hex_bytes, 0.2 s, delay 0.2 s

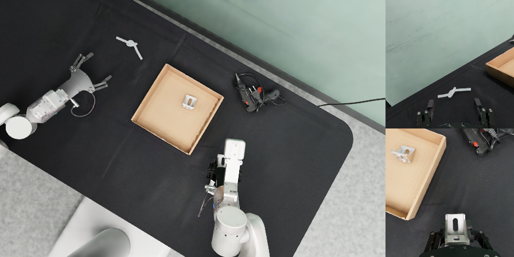R 86 807 -38, 6 87 49, 99 0 -12, 35. L -267 808 232, 74 13 66, 59 35 -73, 70. Camera 889, 0 100 7, 100 0 0

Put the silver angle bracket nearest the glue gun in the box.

8D26BF8557D7814851FFF800800800800800800000
